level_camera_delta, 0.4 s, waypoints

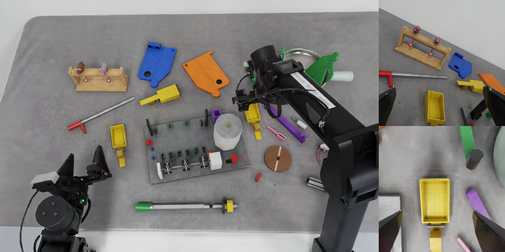R 176 793 430, -5 97 25, 99 1 16, 71. L -286 724 253, 2 17 99, 89 -44 6, 88. Camera 866, -3 91 41, 100 3 0

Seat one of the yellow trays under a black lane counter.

R498516502492499497499
